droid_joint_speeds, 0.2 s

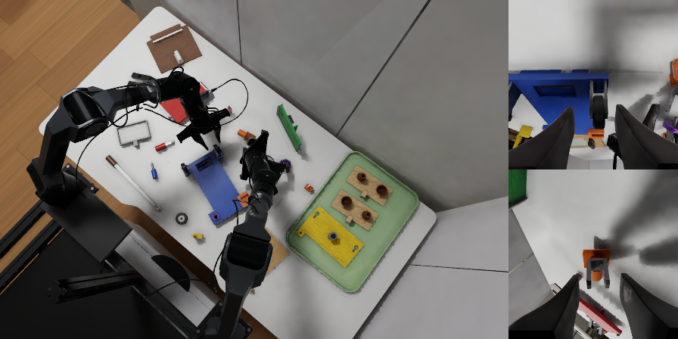R joints 23 130 -76 90 20 12, 448 -16 46, 40 58 -71, -81 -14 -57, 39. L joints -18 130 -93 -32 64 -73, 375 74 76, -18 -46 -87, 94 -33 -2, 38. Camera 204 -239 1191, 16 14 -98, 64 -77 0

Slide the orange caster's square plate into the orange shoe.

[0.02, 0.10, -0.11, 0.00, -0.02, 0.02, 0.62, 0.00, 0.00, 0.00, 0.00, 0.00, 0.00, 0.62]
